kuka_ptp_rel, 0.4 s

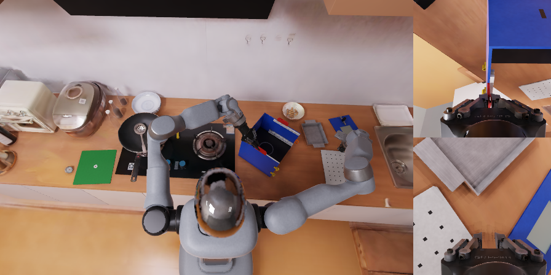R joints 43 24 -126 48 44 -4 -38, 476 -797 8, 32 -26 -91, 70 -59 41, 21. L joints 146 84 -99 -66 108 -1 -68, 379 -239 209, -50 -58 -64, 76 -65 0, 6. Camera -138 24 1257, 49 1 -87, -2 -100 -2

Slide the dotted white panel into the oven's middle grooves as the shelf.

R: PTP_REL {A1 5.78, A2 -4.12, A3 -2.11, A4 5.44, A5 -4.17, A6 -1.77, A7 0.83}
R: GRIP(21.6)
L: GRIP(0.0)
